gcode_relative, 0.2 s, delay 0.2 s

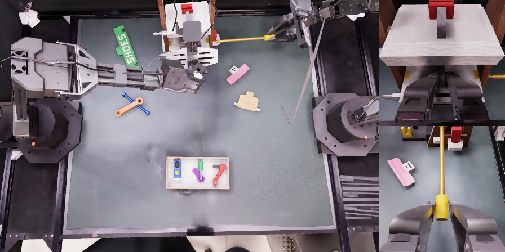R 289 -245 71, -5 79 -61, 100 7 0, 16. L 257 21 95, 83 5 -56, 6 -100 0, 10. Camera -160 30 802, 21 0 -98, -2 -100 0

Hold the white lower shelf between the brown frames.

T1 G91 G1 X0.2 Y4.3 Z0.1 A0.0 B0.0 C0.0 S0.0
T2 G91 G1 X-0.4 Y-0.2 Z0.0 A0.0 B0.0 C0.0 S0.0
